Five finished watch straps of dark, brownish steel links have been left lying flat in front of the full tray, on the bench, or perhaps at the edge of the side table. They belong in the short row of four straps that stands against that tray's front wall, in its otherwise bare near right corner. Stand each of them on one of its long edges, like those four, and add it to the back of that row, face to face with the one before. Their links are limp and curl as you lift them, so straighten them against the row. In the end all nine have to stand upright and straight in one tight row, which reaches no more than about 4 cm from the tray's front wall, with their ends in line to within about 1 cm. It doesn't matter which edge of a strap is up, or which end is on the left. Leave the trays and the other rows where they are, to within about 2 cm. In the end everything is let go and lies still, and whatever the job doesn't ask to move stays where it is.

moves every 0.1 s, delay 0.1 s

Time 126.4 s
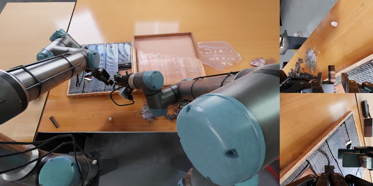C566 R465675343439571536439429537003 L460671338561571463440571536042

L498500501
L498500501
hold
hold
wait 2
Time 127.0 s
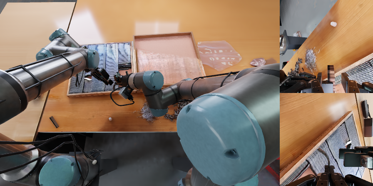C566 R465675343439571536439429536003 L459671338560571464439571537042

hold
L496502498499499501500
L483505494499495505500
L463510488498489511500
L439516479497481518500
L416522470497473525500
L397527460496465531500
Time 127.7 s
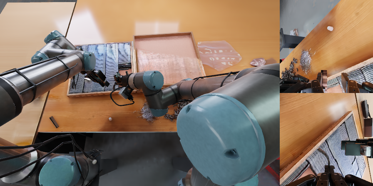C566 R465675343439571536439429536003 L451673336557575467431566531042

L382530449496457536500
L406524458497465529500
L400524450498460530500
L397524443498456531500
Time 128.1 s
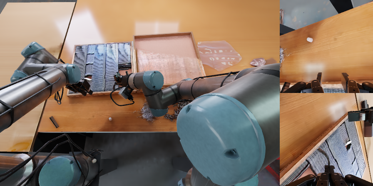C566 R465675343439571536439429536003 L426679326544588480411545505042

L390525433499450533500
L413520445500460526500
L415518440501458526500
L421516438501459525500
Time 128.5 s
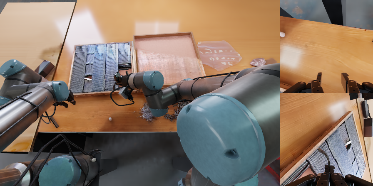C566 R465675343439571536439429536003 L402684312525596491407522471042

L425515437502459524500
L434512441502462522500
L450509453502470517500
L467506468502480511500
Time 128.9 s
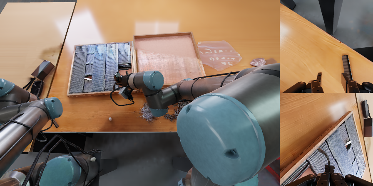C566 R465675343439571536439429536003 L384688298507600498419505442042

L481504481501488506500
L491502490501494503500
L496501495500497501500
L498501497
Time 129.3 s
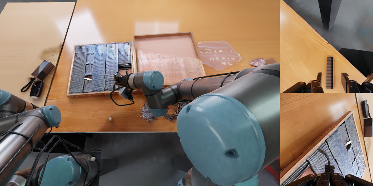C566 R465675343439571536439429536003 L378689292500600500427500432042

hold
hold
hold
hold
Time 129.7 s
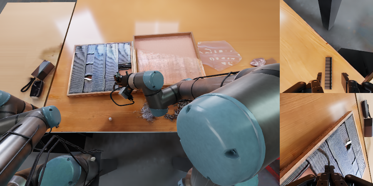C566 R465675343439571536439429536003 L378689291500600500427500431042

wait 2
R503503503496506497497 L502503500500500500483
R506506505491512495497 L504506499500501500483
R508508507487517492497 L505509499500501500483
R509509508485521491497 L506512499
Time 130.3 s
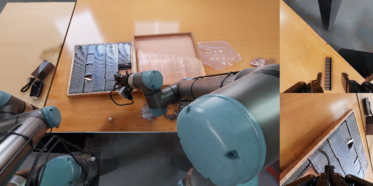C566 R466677343442573536440432541003 L378690291500600500427500431038

R510510509483523490497 L506513499500501500492
R511510509483523489497 L506514498
R511510509482524489497 L506514498
R511510509482524489497 L506514498
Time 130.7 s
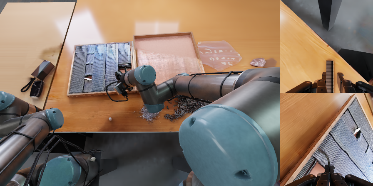C566 R469679345455582535444444561003 L380693291500600499427500432025

R511510509482524489497 L505512499
R511509509483523489497 L503510499
R508507506487518491497 L502507500
R508508506487517492497 L501505500
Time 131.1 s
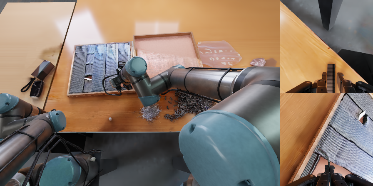C566 R471682348470591529453459578003 L381696290500600499427500432025

R507507505488516492497 L501504500
R506507505489515493497 L501503500
R506507505489514493497 L500502500
R506506505490514493497 L500502500
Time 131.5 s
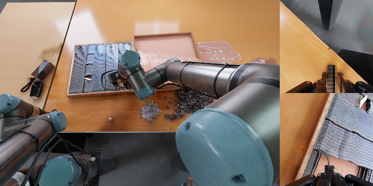C566 R473684349479595523462471588003 L381697290500600499427500432025

R506506504490513494497
R505505504491512494497
R505505504492511495497
R504505504492510495497
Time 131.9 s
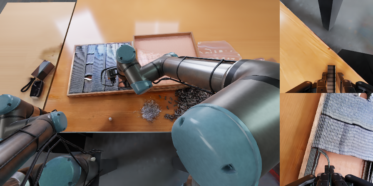C566 R475686350487598517471480594003 L381697290500600500427500432025

R504504503493509496497 L500501500
R503504503494508496497
R503503503494508496497
R503503503495507497497
